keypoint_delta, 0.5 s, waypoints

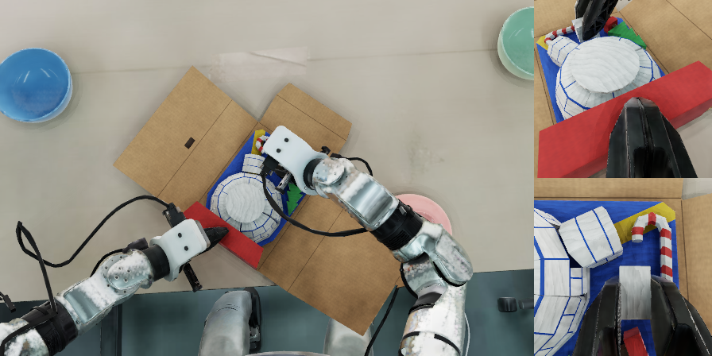R 23 803 207, -50 78 37, 58 -1 81, 18. L -69 755 84, 76 49 42, 48 1 -88, 0. Camera 826, 0 98 22, 100 0 0

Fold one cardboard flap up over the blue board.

R504494498492501486509501510 L500500500
